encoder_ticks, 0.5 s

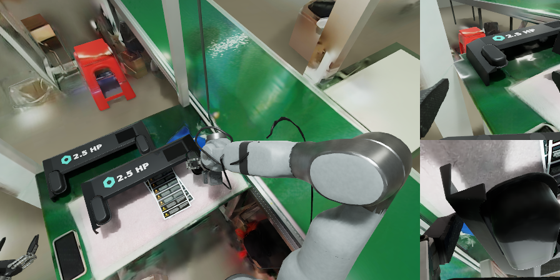R joints -84 -73 40 115 13 12 -21, 503 -207 121, 46 3 -89, 29 94 19, 79. L joints -40 5 89 -95 -82 -7 26, 568 427 148, 86 -44 -25, -45 -89 1, 99. Camera 132 -33 939, 46 -28 -84, -52 -85 0
1087,1223,2499,3355,2200,2185,1808,79,1593,2099,3061,973,1109,1971,2347,99

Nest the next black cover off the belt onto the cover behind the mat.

985,1203,2593,3195,2236,2224,1735,39,1593,2099,3061,973,1109,1971,2347,100
